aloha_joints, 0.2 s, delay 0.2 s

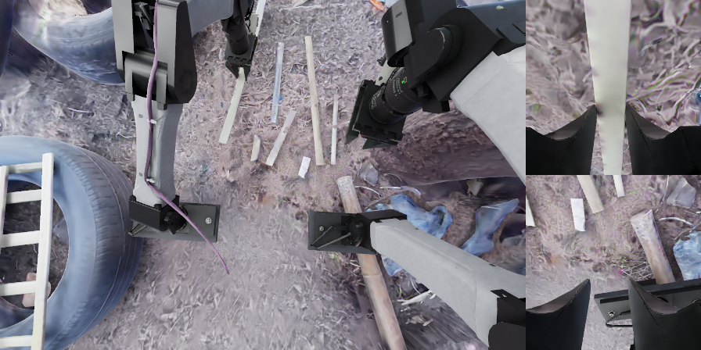R joints 10 75 59 -67 3 24, 197 -190 230, 13 -4 -99, -23 -97 1, 36. L joints -15 148 119 -53 -1 -6, 468 105 57, 13 -1 -99, -16 -99 -1, 28. Camera 45 -15 639, 16 5 -99, 6 -100 -4
[-0.263, 2.586, 2.074, -0.931, -0.022, -0.101, 0.32, 0.180, 1.310, 1.030, -1.171, 0.059, 0.414, 0.41]

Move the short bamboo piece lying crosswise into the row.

[-0.285, 2.674, 2.150, -0.905, -0.001, 0.039, 0.00, 0.180, 1.310, 1.030, -1.171, 0.059, 0.414, 0.43]
